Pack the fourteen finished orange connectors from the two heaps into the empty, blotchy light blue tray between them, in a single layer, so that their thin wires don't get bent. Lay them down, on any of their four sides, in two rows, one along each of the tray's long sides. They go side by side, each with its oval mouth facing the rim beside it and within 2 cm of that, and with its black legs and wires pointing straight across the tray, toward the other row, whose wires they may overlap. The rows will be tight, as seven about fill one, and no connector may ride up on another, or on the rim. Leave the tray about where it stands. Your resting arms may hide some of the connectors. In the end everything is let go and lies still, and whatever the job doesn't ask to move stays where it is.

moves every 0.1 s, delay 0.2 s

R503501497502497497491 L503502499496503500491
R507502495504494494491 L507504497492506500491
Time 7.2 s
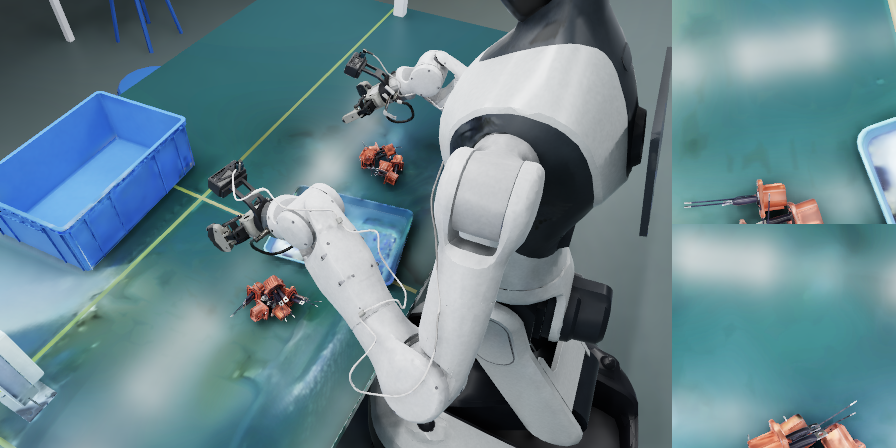C548 R511697529423557529536500593120e626692487 L450692426435558549560500580120e533677330

R509502493506491491485 L509504497488509500485
R509502492507488488489 L510505497486512499490
R509502491508486488484 L510505497485514499486
R510501491508486488489 L510505495485514500490
R511502490507485488485e506486532 L511506495486514500485
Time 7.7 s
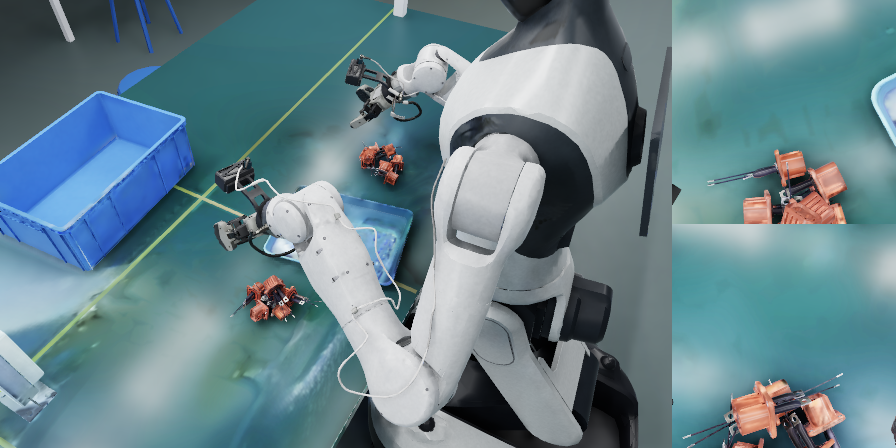C548 R515699526429566524521488597102e627690493 L454695424442568546571513569102e529673328

R511501491507485489490e507483536 L512506495487514499490
R512500493508484489493 L512505495487515499494
R511498491507484489500 L511504495487515499500
R510497492505484490500e500477536 L510504495488516498500e480478492
R509497492505483490500e501472539 L510504495489516498500e479476492
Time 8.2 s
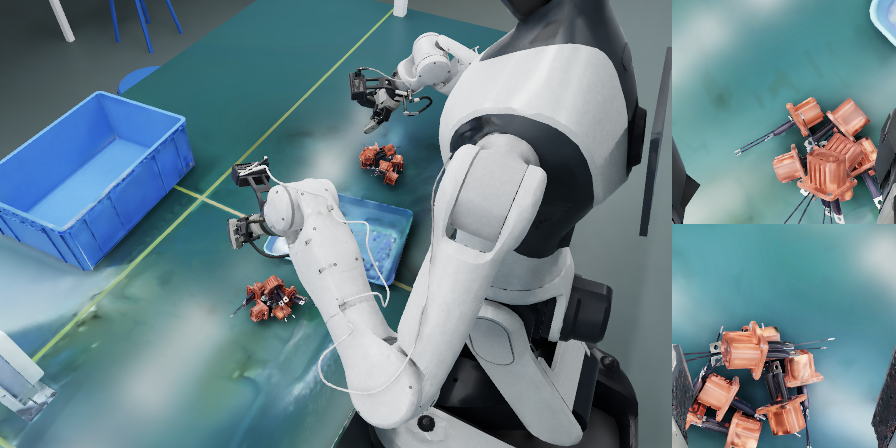C548 R522701521440578514490475596085e629684507 L461698421455579542586526543086e521666324

R510498496506483490500 L508504494489516499500
R509500495505483491500 L509505495489516498500
R508501495504483491500e497474528 L507504495490517498500
R508502495503483491500e497469530 L506504495491517498500e482479498
R509501498504482492500 L506505495491517497500e482478498
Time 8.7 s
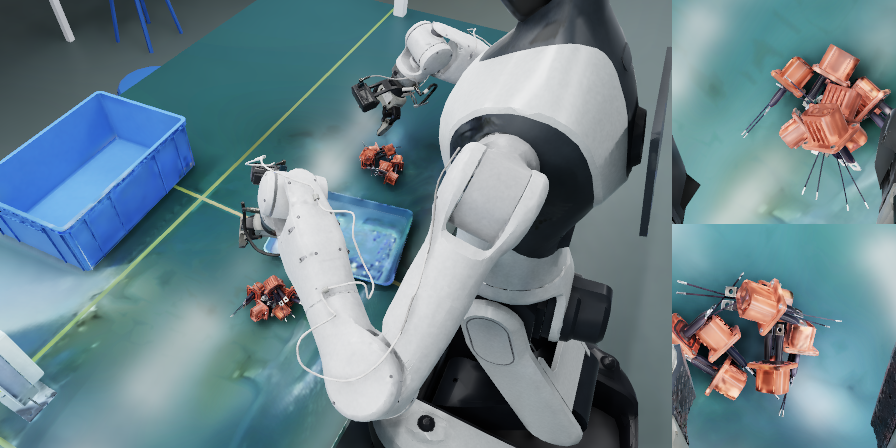C548 R526700516451587503457473586085e628674521 L467701418470588537596528510086e513658322

R508502496502482492500 L505505494491518497500
R507502496501482492500e493479517 L505504496492518497500
R506502498501482493500e492477517 L505504496493517497500
R506502499501482494500 L505504498495517497500e486483503
R505503497500482494500 L504504497495518496500e485480503
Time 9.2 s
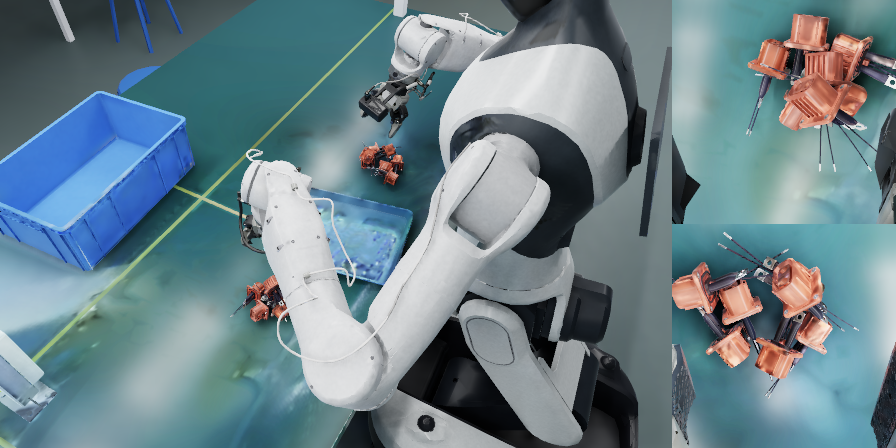C548 R531702513466594491428480566085e625663531 L471703415487594530594522474086e506651323

R505503498500482494500e490483511 L503504494494518496500
R505502499500482494500e490481512 L503504497496518496500
R505502499499482495500 L503504498497518495500
R504502499498482496500 L503504498497518495500e468419508
R504503499497482496500 L499503491496520496500e467399517
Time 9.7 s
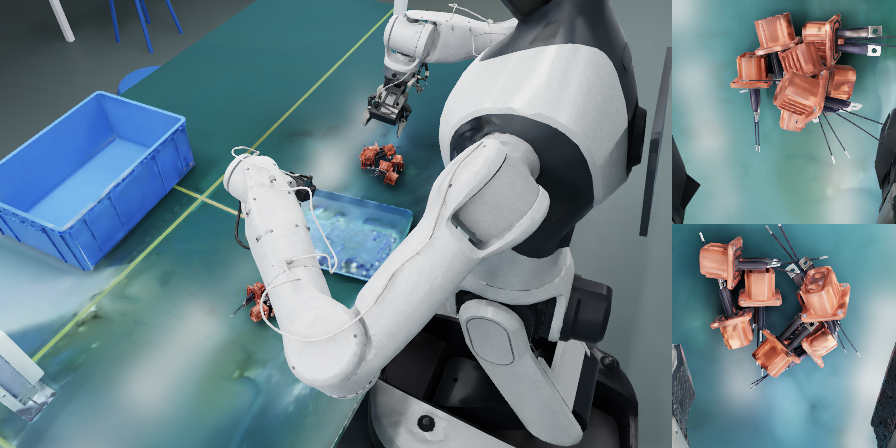C548 R534703511482596480407490534085e619652538 L475705415505597525580511441086e498642327

R506502505498480495500e468372523 L498503487496523495500e471395530
R510502509496477494500e459366510 L496503482496525493500e476398539
R516502517496474493500e452365498 L493502476495527493500e481409543
R521502527496472492500e453376490 L489500470495527493500e487426542
R527500538497471491500e458393485 L487498469495527493500e491446538
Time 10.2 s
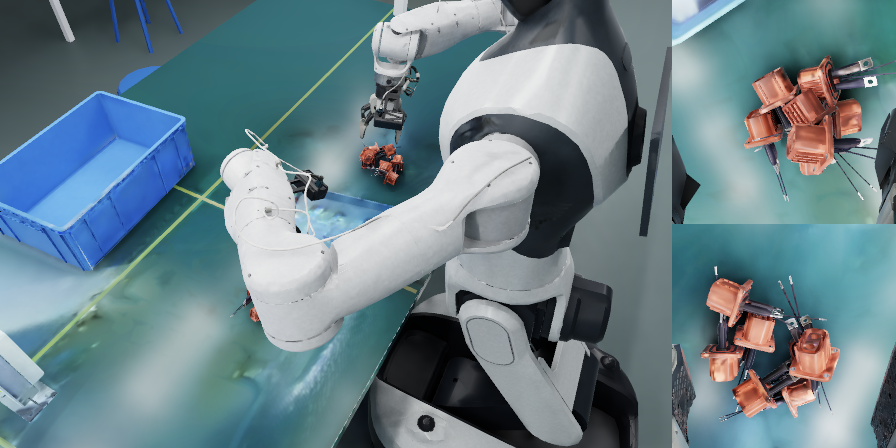C548 R531705501488594469401492513085e611633544 L479707419518596524564507423086e489621335

R528498545498474491500e467414483 L489498473496523493500e494463533
R528496543499477491500e473434483 L493499480497519494500e495475529
R524495536500485493500e483454486 L495500488498510497500e498486517
R516495526501492495500e491473491 L496500496
R504497514502498498500 L498500499
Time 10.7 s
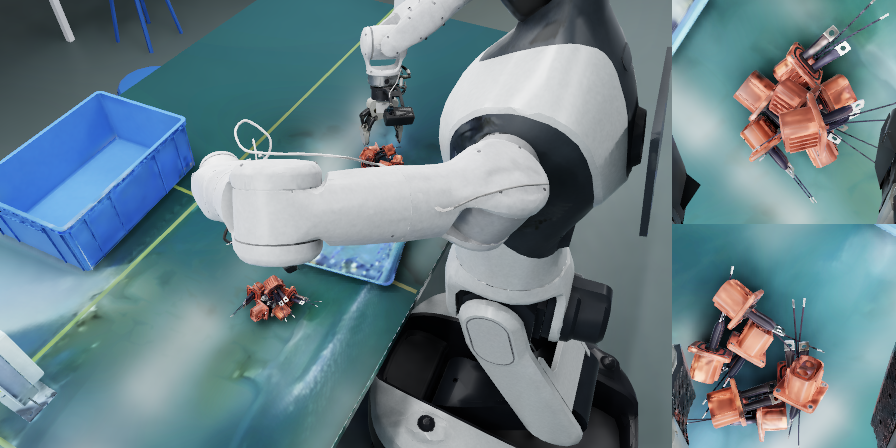C548 R536706506506592460402497479085e597608542 L477707411534593512534500406086e485603348

hold
hold
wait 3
R500502501501501501500 L498501495503505501500
R499504502501502502500 L497502490506510501500
R499505502501503504491e500490497 L496503484508513502491
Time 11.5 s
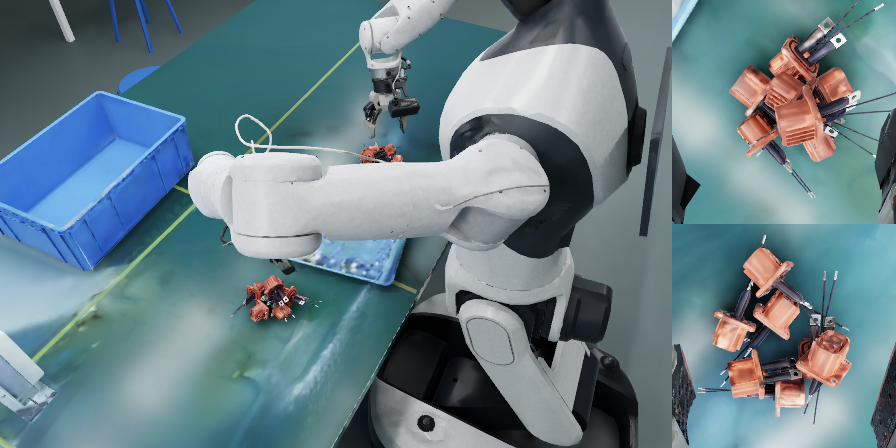C548 R537705510508592462402499478085e596602540 L476707411533593512532501405086e485602349

R499505503502504505491e501486496 L495503483509515502491e504492493
R500504505504506507490 L496503481510516502490e504493492
R499505503504508510494 L493504479509517504495
R500505502504510512492e524498504 L494502480509516504493
R499505502504511514495e527501504 L495499483510515503495
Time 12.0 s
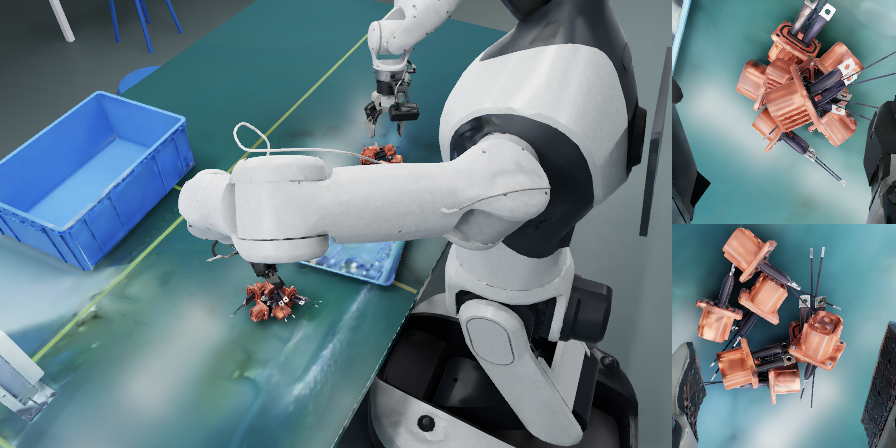C548 R536708512496594467402490485074e599600540 L473709404534592519505518402075e487600345

R500502503504511514500 L495499484510515503500
R500499501502511513500 L494500484510515504500
R499499502501509512500 L495500486510515504500
R499501503501507511500 L495501487510515504500
R499504503501506508500 L495503488510516505500
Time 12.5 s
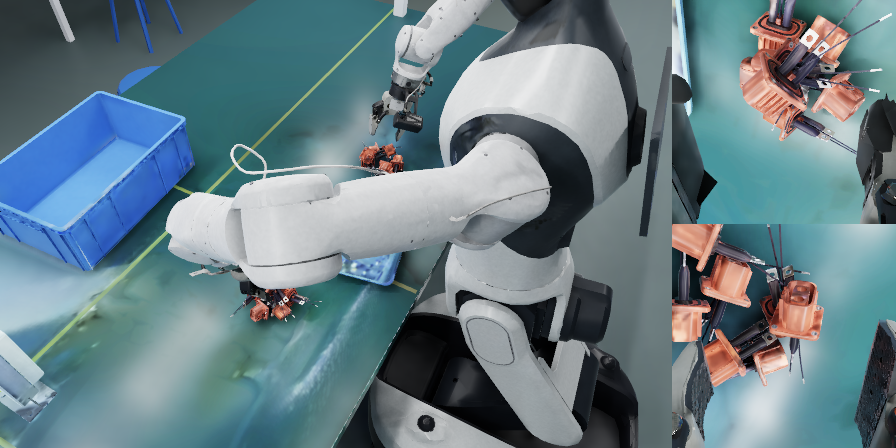C548 R535710514466591478406465503068e614603542 L470709396535590526472536411069e490601337

R500505501501505506500 L496504488510515505500
R500506501500503504500 L497504489510515505500
R501507499 L497504490510515505500
R500505500 L498503494505508503500
R500504500 L498503495505508503500
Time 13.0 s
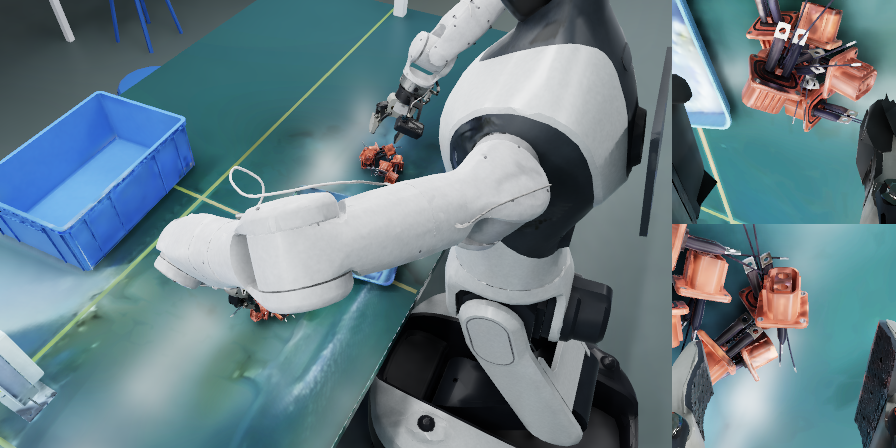C548 R535712515456588483410456508068e620607543 L467710391535588532447547430069e491603332

R499504500 L498503495508512505500
R499503500 L498503495506508503500e504508491
R500503501e501505501 L499503496507509504500e503508492
R499503500e501505501 L498503497510513506500
R500504500 L498503496509513505500
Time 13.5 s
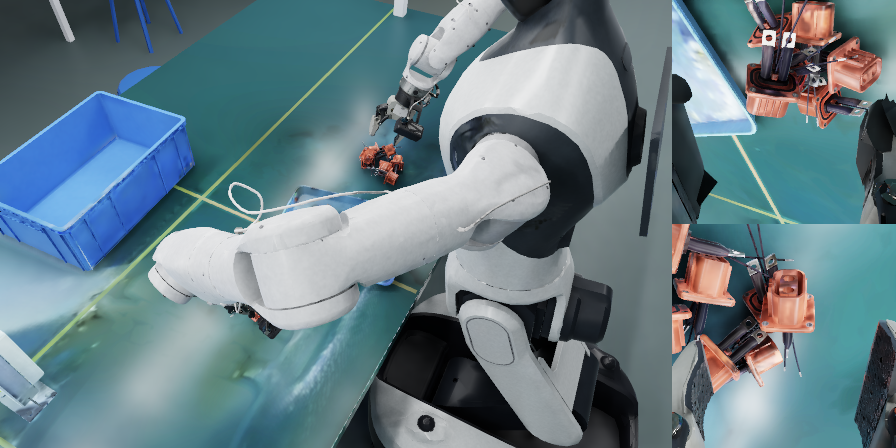C548 R535714516455588483410456508068e619608543 L466712389536586536431550448069e493606329

R500504501 L498503496507511504500
R500502501 L499501498504505503500
hold
hold
hold
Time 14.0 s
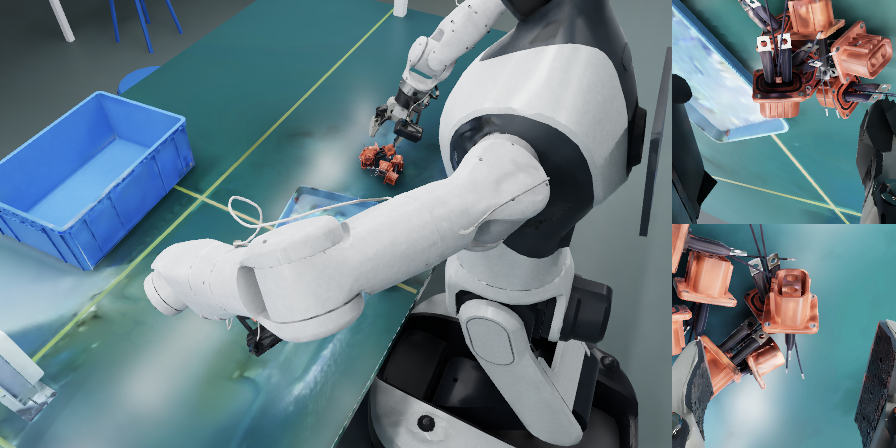C548 R535715516456588482410457509068e619609543 L466713387536585539421550464069e493608328

hold
R497506508500500500493 L497502513500500501494
R495511517500501499493 L494504524500500501494
R493518521500502498488 L495510530500500501489
R491522518500501498491 L497516529500499502492
R491524509500500499493 L503520522500500501493
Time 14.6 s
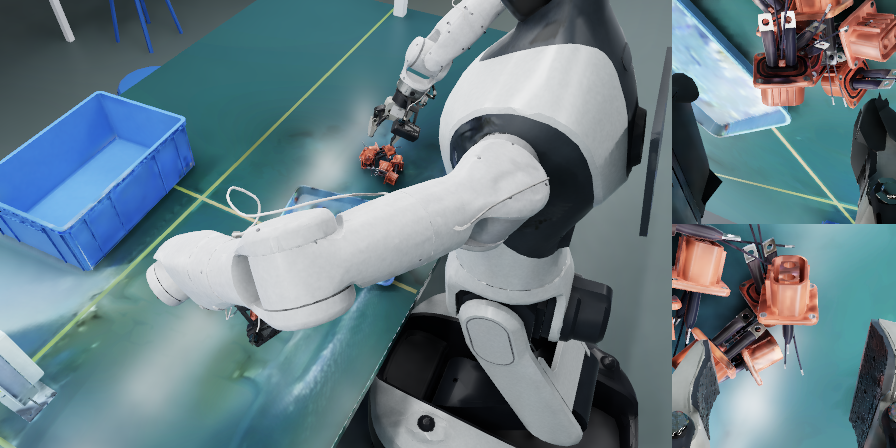C548 R533718520456588482410457510061e616610543 L464714394535585540421549464062e491608332

R492523501 L507521515
R494520496 L507520509
R495516496 L506518507
R496511497 L504513504
R497509498 L503509502
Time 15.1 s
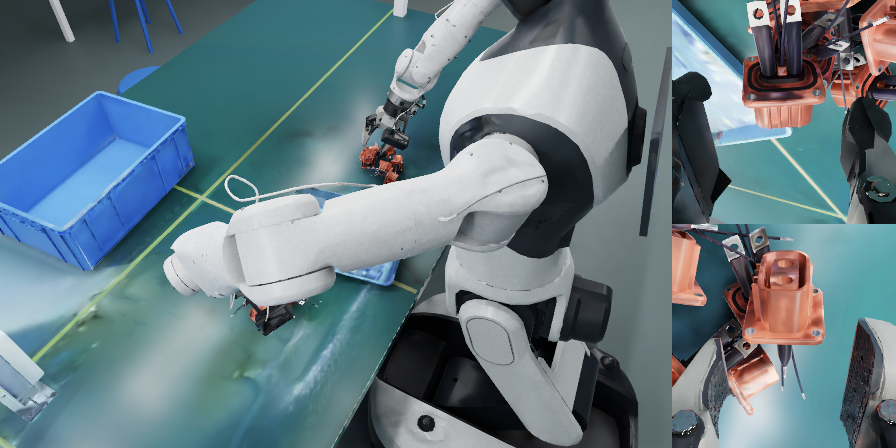C548 R528728523456588483410457510053e606613544 L466724404533585540420548464054e486611340

R499505499500501499471 L501505501500500501471
R500502499500501499471 L500502501500500501471
R500500500500500500481 L501500501500500500482
R501500500500500500487 L500500500500500500487
R501501500500500500487 L500501499500500500487
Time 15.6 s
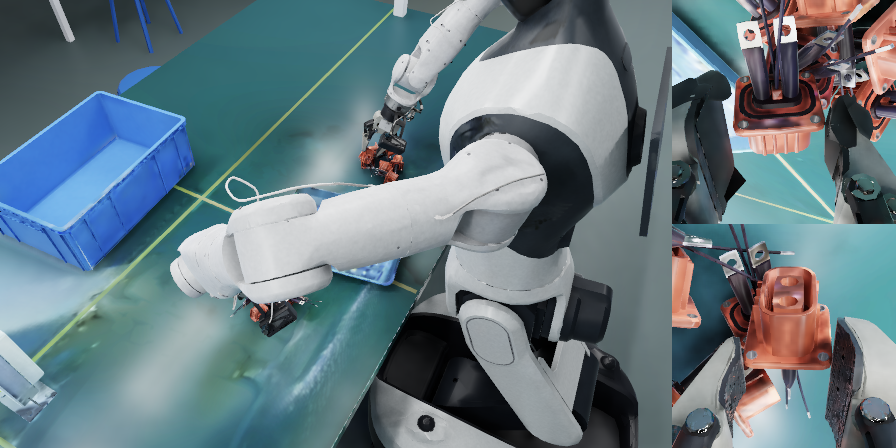C548 R528730522457588483410458510038e603614544 L467726404533585540420548464039e486612341

R501501500500500499487 L500501499500500500487
R502492501 L499493498
R504484501e518496502 L498487497
R505471503e530493502 L495476496
R506464503 L494470493
R501475503 L495479496
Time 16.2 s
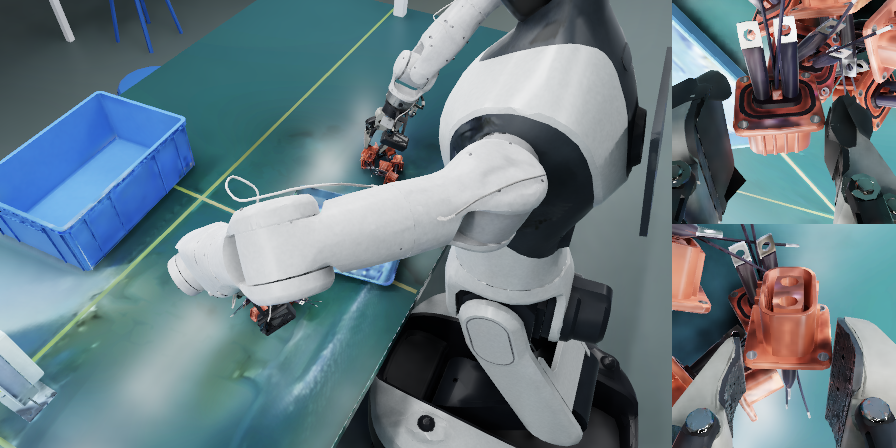C548 R530725523459589482409460510038e607613544 L466721403533586540420548464039e487611340

R498490502 L498492500
hold
hold
hold
hold
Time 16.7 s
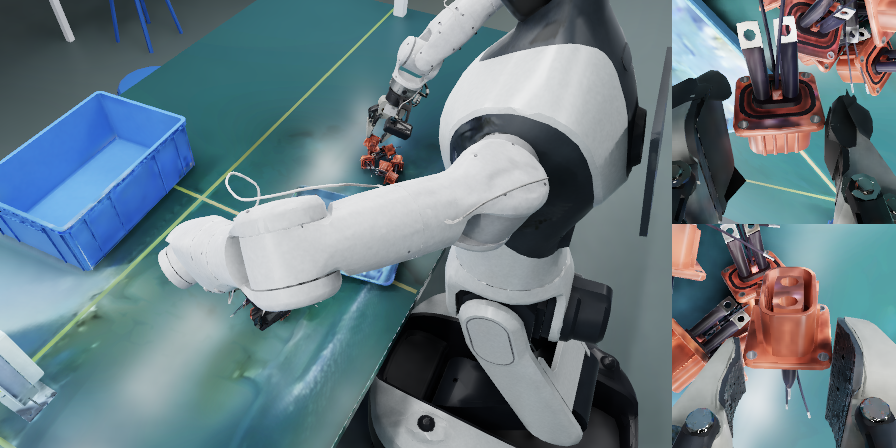C548 R530719524457589483410459510038e614611544 L465716402533586540420548464039e488608338

hold
L500502507496492497490
L501504514493485495490
L502505520492484495490
L502506523492484495490
L502505526492484496490
L502504526492484496490
L502503525493484495490
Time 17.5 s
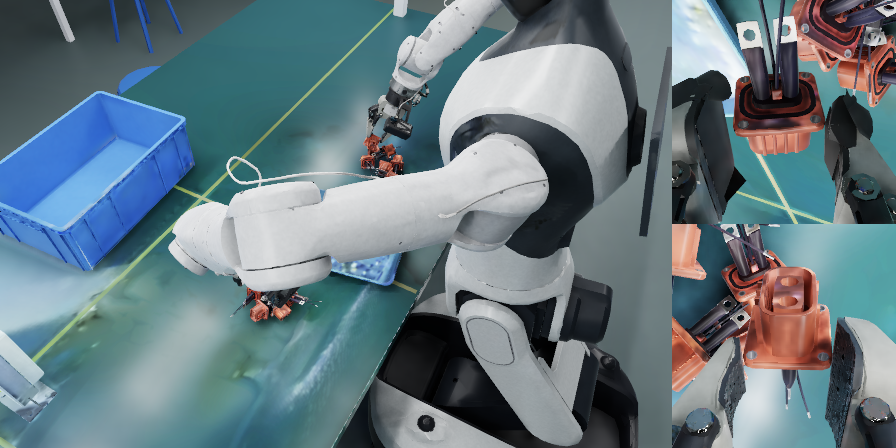C548 R530719524457589483410459510038e614611544 L465718410529588538437547438039e486607343

L502503524493483496490
L500503522493483497490
L501502522494483496490
L501503521494483496490
L500504519494483496490
